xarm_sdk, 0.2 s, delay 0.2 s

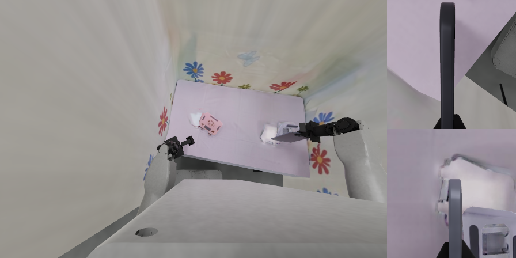R 367 -532 234, 10 33 -94, 99 -16 5, 6. L 295 144 213, 24 -7 -97, -89 -41 -19, 6. Base. Head 0 72. Camera 159 59 970, 30 -1 -95, 1 -100 1
right.set_servo_cartesian([367.2, -531.7, 234.0, 177.2, -20.0, 81.6])
right.set_gripper_position(60)
left.set_servo_cartesian([295.2, 144.0, 212.6, -169.0, -9.3, -66.9])
left.set_gripper_position(60)
base.move(0.0, 0.0, 0.0)
head.move(0.0, 71.8)

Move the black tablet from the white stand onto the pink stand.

right.set_servo_cartesian([372.9, -479.8, 240.5, 176.8, -19.8, 78.4])
right.set_gripper_position(0)
left.set_servo_cartesian([295.5, 143.8, 212.7, -169.0, -9.3, -66.9])
left.set_gripper_position(0)
base.move(0.0, -0.1, 0.0)
